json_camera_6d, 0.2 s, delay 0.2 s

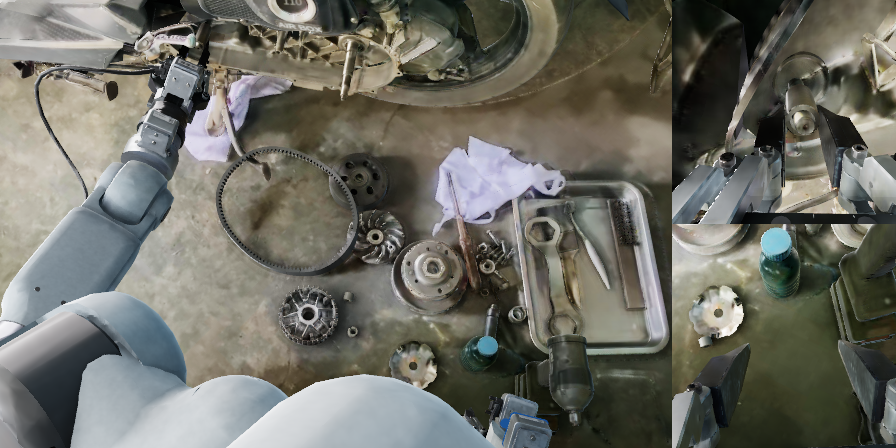R 222 277 998, 12 -12 99, 97 25 -9, 60. L -213 -286 1094, 21 -85 49, 91 35 23, 20. Camera 1208, 0 -35 -94
{"right": {"position": [0.222, 0.277, 0.998], "rotation": [0.234, -0.962, -0.143, 0.965, 0.247, -0.085], "gripper": 0.060}, "left": {"position": [-0.213, -0.286, 1.094], "rotation": [0.364, -0.397, -0.843, 0.908, 0.354, 0.226], "gripper": 0.020}}

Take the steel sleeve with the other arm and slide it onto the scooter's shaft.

{"right": {"position": [0.222, 0.277, 0.998], "rotation": [0.234, -0.962, -0.143, 0.965, 0.247, -0.085], "gripper": 0.060}, "left": {"position": [-0.210, -0.295, 1.100], "rotation": [0.362, -0.397, -0.843, 0.908, 0.356, 0.223], "gripper": 0.000}}
